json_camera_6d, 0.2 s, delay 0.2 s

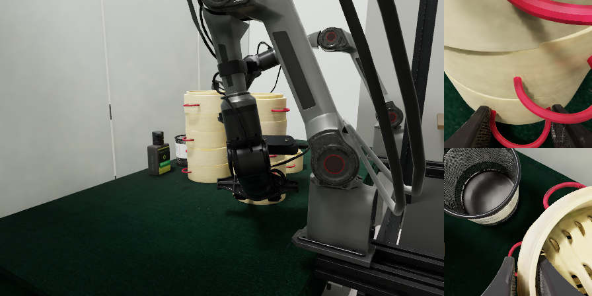R -17 -78 1100, -51 85 15, -2 -19 98, 16. L 81 101 723, 13 37 92, 99 3 -15, 43. Camera 289, 0 -98 -22
{"right": {"position": [-0.017, -0.078, 1.100], "rotation": [-0.859, -0.500, -0.111, -0.017, -0.187, 0.982], "gripper": 0.016}, "left": {"position": [0.081, 0.101, 0.723], "rotation": [0.079, -0.930, 0.360, 0.988, 0.025, -0.152], "gripper": 0.043}}

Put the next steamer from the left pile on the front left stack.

{"right": {"position": [0.024, -0.168, 1.034], "rotation": [-0.836, -0.544, -0.075, 0.055, -0.220, 0.974], "gripper": 0.000}, "left": {"position": [0.081, 0.103, 0.723], "rotation": [0.082, -0.925, 0.372, 0.989, 0.028, -0.148], "gripper": 0.000}}
